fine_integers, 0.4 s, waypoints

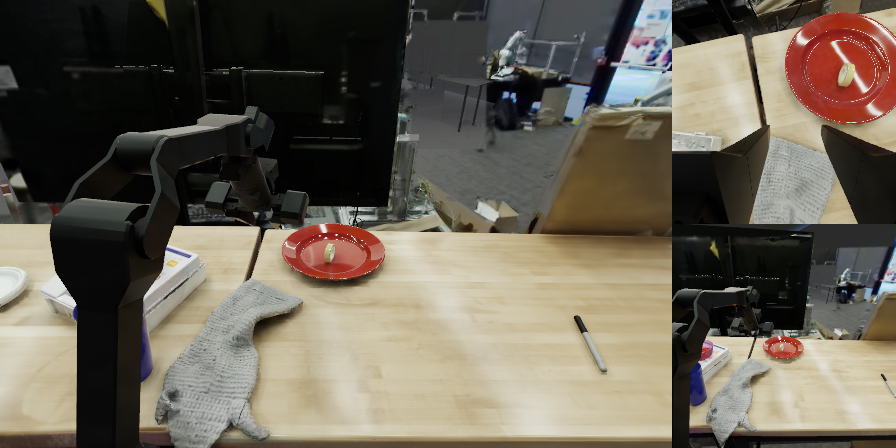R 480 104 160, 48 11 -87, 18 -98 -2, 46. Camera -61 -246 510, 82 30 -48, 36 -93 3
47963,10354,16005,-29644,-2675,-7789,4633

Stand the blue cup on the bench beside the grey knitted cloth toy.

32580,16667,18832,-28893,-6267,-6622,4573
